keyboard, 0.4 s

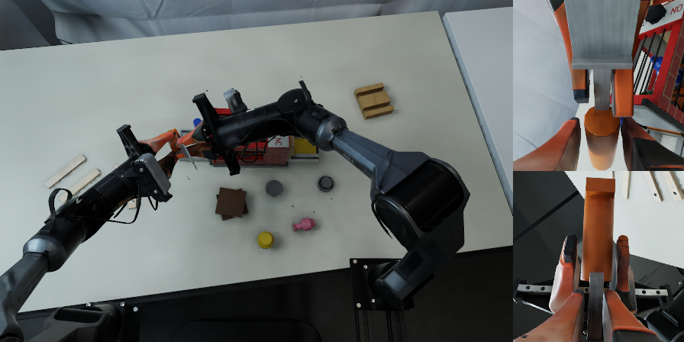R -119 639 271, -92 35 -15, 37 73 -57, 9. L -148 664 286, 59 31 75, 36 73 -58, 27. Camera 869, 2 94 33, 100 -2 0

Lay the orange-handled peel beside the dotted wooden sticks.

R> z13 L> x16
